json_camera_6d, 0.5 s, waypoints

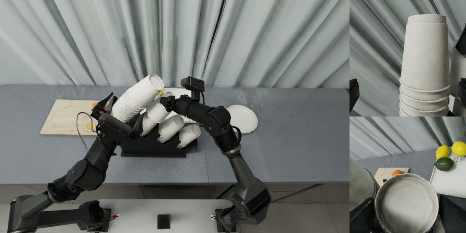R -14 -55 658, -60 -30 74, 77 5 64, 63. L -150 -28 560, 27 -79 55, 73 54 41, 103. Camera 883, 3 -56 -83
{"right": {"position": [-0.014, -0.055, 0.658], "rotation": [0.223, -0.954, -0.199, 0.765, 0.045, 0.642], "gripper": 0.063}, "left": {"position": [-0.150, -0.028, 0.560], "rotation": [0.625, -0.292, -0.724, 0.733, 0.541, 0.413], "gripper": 0.103}}

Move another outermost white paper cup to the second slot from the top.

{"right": {"position": [-0.051, -0.032, 0.692], "rotation": [0.237, -0.933, -0.272, 0.786, 0.019, 0.617], "gripper": 0.053}, "left": {"position": [-0.148, -0.028, 0.566], "rotation": [0.644, -0.299, -0.705, 0.724, 0.537, 0.433], "gripper": 0.104}}
